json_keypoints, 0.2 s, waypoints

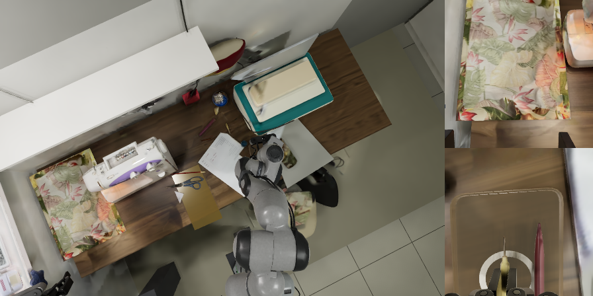R 449 -570 26, 5 -1 -100, -22 -97 0, 9. L 344 358 383, 44 -1 -90, 0 -100 1, 88. Camera 422 -338 1489, 10 -5 -99, -41 -91 0
{"right": {"points": [442.4, -568.4, 145.5, 451.9, -555.5, 25.7, 445.4, -583.6, 25.7]}, "left": {"points": [290.6, 359.0, 490.4, 343.6, 303.9, 383.2, 344.0, 412.3, 382.5]}}

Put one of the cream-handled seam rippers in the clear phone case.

{"right": {"points": [444.2, -569.9, 140.3, 453.9, -562.1, 20.5, 449.6, -581.6, 20.6]}}
